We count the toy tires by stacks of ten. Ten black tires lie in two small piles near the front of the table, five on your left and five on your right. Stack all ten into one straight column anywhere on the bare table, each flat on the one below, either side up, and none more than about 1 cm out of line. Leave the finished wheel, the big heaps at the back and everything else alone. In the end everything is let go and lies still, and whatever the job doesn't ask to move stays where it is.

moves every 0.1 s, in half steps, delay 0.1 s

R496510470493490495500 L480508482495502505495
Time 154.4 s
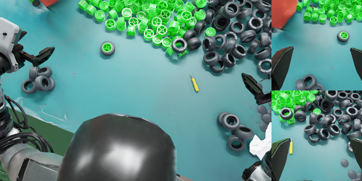C577 R577629296479562575597503524082e571623232 L442632317541560568587497450082e428626253

R494518442486482491500 L460518466488506509495
R494508454492484491500 L466510473491506506500
R491506459494482491491 L466510475493506506495
R492516451492480490491e508482443 L458520466491508508495
R491524439487476488495e508478431 L446528456488508513500
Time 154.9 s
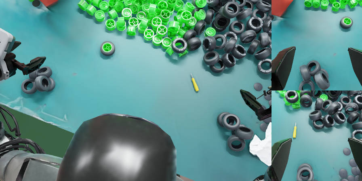C577 R576634286475571566594501534076e572622224 L434637310540568561585497448075e424624247

R488522445490474490500 L447532460489510515500
R490526451492474490500 L447536464489510515500e483476461
R494528454491478488500 L453536469489508515500e485474466
R495520468494484491500e498480464 L471522480493506508500
R499516476494486491500e502476469 L477516489497504507500
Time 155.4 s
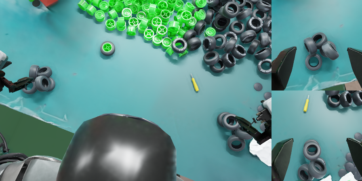C577 R574642273470580553587499550074e572619211 L424646300537579549582498442073e421620238

R496516480495488495500 L477518489495504507500
R498518482497490495500 L479522486495504507500
R500516482497492497500 L481520488495502505500
R503514483497494497500e502476479 L483516489495502505500e494484489
R503512487497494497500e506470482 L485514489495502505500e492482491
